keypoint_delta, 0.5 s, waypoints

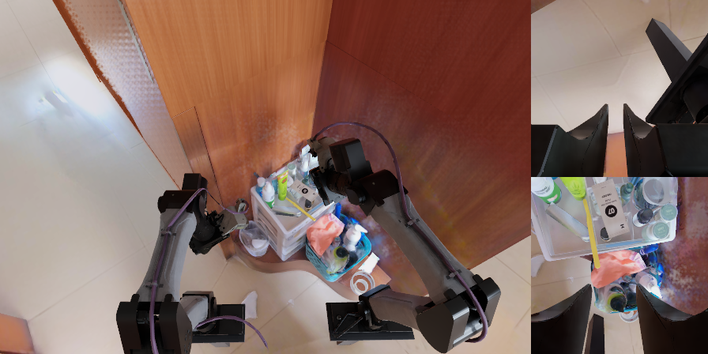R 153 699 437, -24 75 62, 87 -11 47, 42. L -184 788 307, 20 98 5, 41 -3 -91, 13. Camera 1160, -2 82 57, 100 2 0

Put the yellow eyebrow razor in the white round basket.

R481570508512512486489509488 L448490489506499516506497506
